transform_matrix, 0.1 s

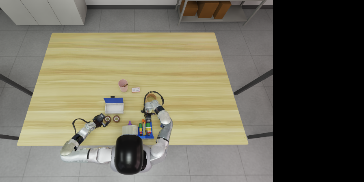R 267 -112 33, -16 -1 -99, 4 -100 0, 20. L 240 200 78, 52 -42 -75, 64 77 1, 69. Camera 14 -26 1101, 40 0 -92, 0 -100 0
right matrix: 0.986 0.044 -0.164 0.267 0.043 -0.999 -0.011 -0.112 -0.164 0.004 -0.986 0.033; gripper: 0.020
left matrix: -0.569 0.639 0.517 0.240 0.482 0.769 -0.421 0.200 -0.666 0.009 -0.746 0.078; gripper: 0.069

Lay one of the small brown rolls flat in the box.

right matrix: 0.981 0.060 -0.183 0.262 0.060 -0.998 -0.002 -0.112 -0.183 -0.009 -0.983 0.032; gripper: 0.000
left matrix: -0.589 0.634 0.501 0.238 0.490 0.773 -0.403 0.204 -0.643 0.007 -0.766 0.064
